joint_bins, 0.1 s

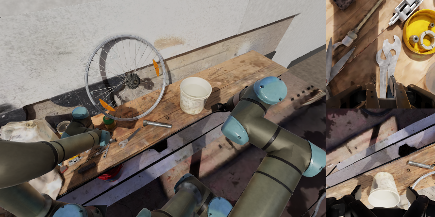R joints 46 -128 110 -95 -71 -40, 370 -357 420, 48 -1 -88, -1 100 -2, 87. L joints 79 -79 129 -140 -84 2, 458 381 18, 3 12 -99, 22 97 13, 30. Camera -71 -55 980, 63 -3 -77, -4 -100 1

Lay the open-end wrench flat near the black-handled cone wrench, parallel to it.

128 128 128 128 128 128 254 128 129 127 129 128 128 0
